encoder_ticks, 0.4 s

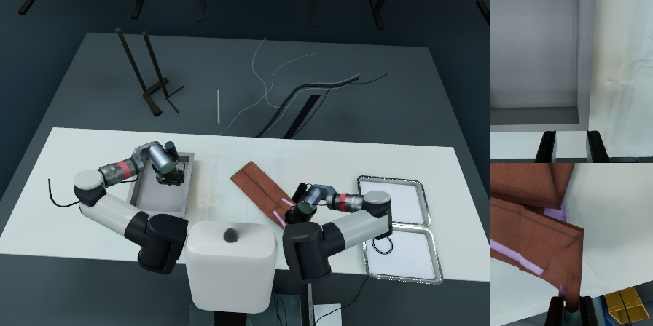R joints -63 -83 81 -122 -80 53 -3, 171 -249 95, -25 16 -95, -54 -84 0, 11. L joints -76 92 -68 -115 87 69 43, 319 310 205, 0 0 -100, 0 -100 0, 25. Camera -166 -33 1343, 47 2 -88, 5 -100 1
1337,1103,2972,659,1136,2653,2019,11,1187,3092,1277,736,3034,2837,2536,25

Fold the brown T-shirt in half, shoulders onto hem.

1336,883,3067,604,1024,2619,1812,0,1187,3092,1277,736,3034,2837,2536,25
